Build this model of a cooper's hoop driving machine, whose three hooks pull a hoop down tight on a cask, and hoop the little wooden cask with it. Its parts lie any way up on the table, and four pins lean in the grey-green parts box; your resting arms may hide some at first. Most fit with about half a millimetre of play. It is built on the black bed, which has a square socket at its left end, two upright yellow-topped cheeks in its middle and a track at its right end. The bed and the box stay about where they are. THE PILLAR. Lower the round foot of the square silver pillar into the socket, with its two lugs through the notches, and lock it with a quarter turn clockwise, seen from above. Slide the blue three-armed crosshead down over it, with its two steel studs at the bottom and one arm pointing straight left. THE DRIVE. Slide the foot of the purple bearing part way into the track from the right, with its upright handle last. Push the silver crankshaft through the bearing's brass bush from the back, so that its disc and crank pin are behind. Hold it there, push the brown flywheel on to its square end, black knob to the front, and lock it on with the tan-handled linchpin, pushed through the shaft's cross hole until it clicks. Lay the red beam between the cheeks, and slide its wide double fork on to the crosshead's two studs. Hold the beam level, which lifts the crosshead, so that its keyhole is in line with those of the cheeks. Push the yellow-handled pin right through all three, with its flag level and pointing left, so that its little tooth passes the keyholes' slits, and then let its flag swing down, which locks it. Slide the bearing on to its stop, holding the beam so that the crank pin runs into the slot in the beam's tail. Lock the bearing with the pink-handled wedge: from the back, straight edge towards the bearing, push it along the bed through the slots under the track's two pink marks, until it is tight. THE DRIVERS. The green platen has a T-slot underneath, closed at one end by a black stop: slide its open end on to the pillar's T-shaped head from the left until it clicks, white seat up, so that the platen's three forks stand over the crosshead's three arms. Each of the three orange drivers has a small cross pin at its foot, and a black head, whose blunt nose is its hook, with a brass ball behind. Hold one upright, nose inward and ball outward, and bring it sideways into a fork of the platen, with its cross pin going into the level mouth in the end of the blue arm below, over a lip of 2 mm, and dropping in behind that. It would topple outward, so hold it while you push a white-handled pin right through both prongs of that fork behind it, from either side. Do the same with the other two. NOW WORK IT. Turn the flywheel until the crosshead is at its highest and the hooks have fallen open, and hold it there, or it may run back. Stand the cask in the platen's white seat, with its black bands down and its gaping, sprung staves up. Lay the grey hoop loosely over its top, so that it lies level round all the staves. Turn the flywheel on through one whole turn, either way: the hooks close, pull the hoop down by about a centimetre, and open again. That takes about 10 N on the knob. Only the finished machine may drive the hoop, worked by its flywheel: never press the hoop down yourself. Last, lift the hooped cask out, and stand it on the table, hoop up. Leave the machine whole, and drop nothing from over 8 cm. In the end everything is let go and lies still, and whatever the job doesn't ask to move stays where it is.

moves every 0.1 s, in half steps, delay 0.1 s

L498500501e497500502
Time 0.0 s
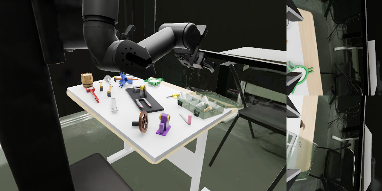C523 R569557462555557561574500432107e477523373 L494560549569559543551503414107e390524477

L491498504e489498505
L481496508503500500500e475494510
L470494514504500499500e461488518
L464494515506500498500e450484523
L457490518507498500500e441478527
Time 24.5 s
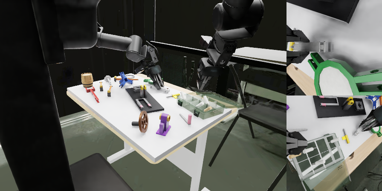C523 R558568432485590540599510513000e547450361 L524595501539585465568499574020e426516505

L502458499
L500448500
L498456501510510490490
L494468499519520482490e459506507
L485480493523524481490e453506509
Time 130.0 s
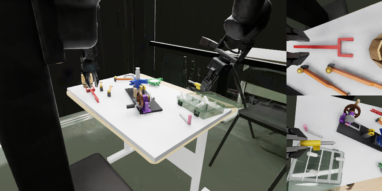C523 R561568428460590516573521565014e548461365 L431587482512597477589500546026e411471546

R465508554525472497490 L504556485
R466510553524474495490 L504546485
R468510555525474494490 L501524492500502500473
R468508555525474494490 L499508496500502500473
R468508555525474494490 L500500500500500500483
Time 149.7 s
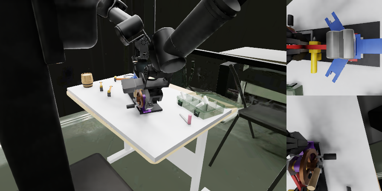C523 R503590430485588545475452584000e541475357 L499583466507597475596501529010e447486526

R494500509
R494500509
R493500510
R492500513
R493500510
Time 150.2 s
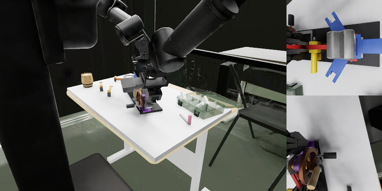C523 R502590432485588545475453584000e541476359 L499583466507597475596500529010e447486526

R495500503
hold
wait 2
R496500508
R493500515 L500498500
R494498519
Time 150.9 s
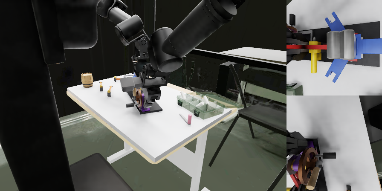C523 R501590433485588545475453584000e542477360 L499583466507597475596500529010e447486526

R495500518
R494500519
R494500519
R494500516
R495500518
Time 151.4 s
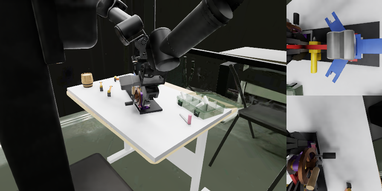C523 R500590438485588545475452584000e542479364 L499583466507597475596500529010e447486526

R495500518
R494498516
R497500510
R496500512 Le493508500
R496500515 Le491510501
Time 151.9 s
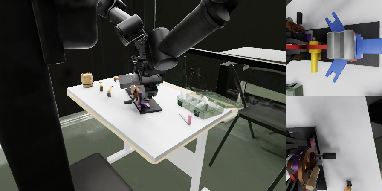C523 R499590441485588545475453584000e542480366 L499583466507597475596500529010e447486526

R496500512
R499500506
hold
hold
hold
R505488489 L500500500500500500514
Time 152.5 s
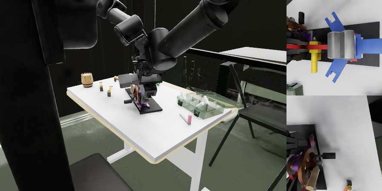C523 R498590443485588545475453584000e542480367 L499583466507597475596500529010e446487526

R509478474 L500500500500500500512
R523466459493500493500 L500500500500500500510
R533458453488502486500
R542456458488502486500 L501490504
R547462455486502488500 L500478507
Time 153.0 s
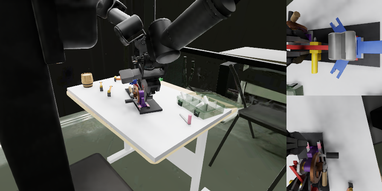C523 R502584436489590541472457586000e542475361 L499582466507597475596501529021e446487526

R548466461488502486500 L501472509
R550474460488502486531 L501464512
R553478458488502486531 L499456513
R556480458488502486525 L500454514
R559488458488502486508 L501472509
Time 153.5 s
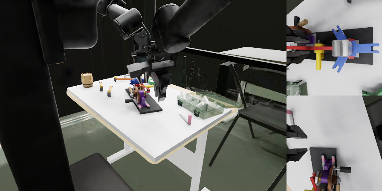C523 R516576425502596529469473591027e540466350 L498574468506597475596501529021e445484529

R563494461487502485500 L502490503
R564498459485502486500
R562508463486502488500
R560516467488502486500
R549516473489502488500
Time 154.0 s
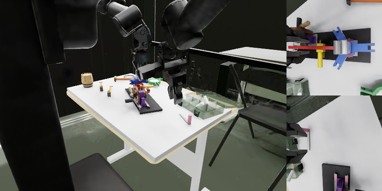C523 R531576416514597518468487594031e539462346 L498572469507597475596501529021e444482530

R535514477491502491500
R527516483493500493500
R521518488494500495500
R515518490495500496500
R510514490
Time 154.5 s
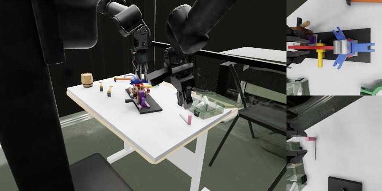C523 R539580412520597512468495594031e540463348 L498572469507597475596501529021e444482530

R509512489496500498500e509500516
R509512491495500496500e509500516
R510512493
R510512493498502497500
R505508494
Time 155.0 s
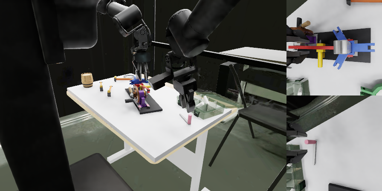C523 R542583411523597509468499595031e541463351 L498572469507597475596501529021e444482530

R502504496
R502502496
hold
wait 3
R504528499
R511554502500502497500
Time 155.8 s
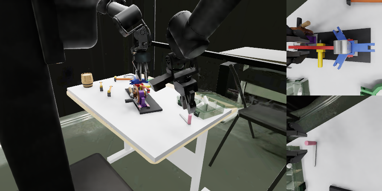C523 R543584410524597509468499595031e542464352 L498572469507597475596501529021e444482530

R511556502
R507548500
R504526499500502500469
R502508499499502498469
R498500501500500500480
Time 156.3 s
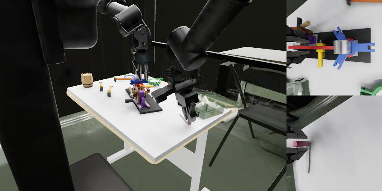C523 R545594411525596509470499595017e544470359 L498572469507597475596501529021e444482530

R498500501500500500487
R498500501500500500487
R498500501500500500487
R498488501
R498476501
R502458499
R502446499
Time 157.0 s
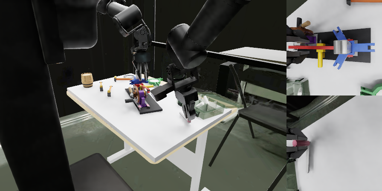C523 R545591411525596508469500595014e543468358 L498572469507597475596501529021e444482530

R498450511498484501490
R495458523498468504490
R494466533498462504490
R495470538497462502490
R490478544497462502490
